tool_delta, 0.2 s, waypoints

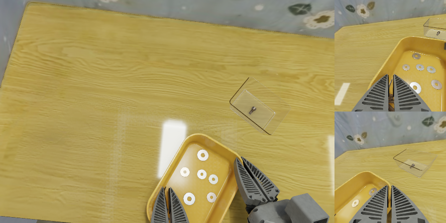R 212 596 47, -27 54 79, 96 23 17, 7. L 34 615 -23, -5 66 75, 99 14 -5, 11. Camera 655, 6 96 28, 100 -6 0

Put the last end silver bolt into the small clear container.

R500500500500500500495 L496500508499496502499
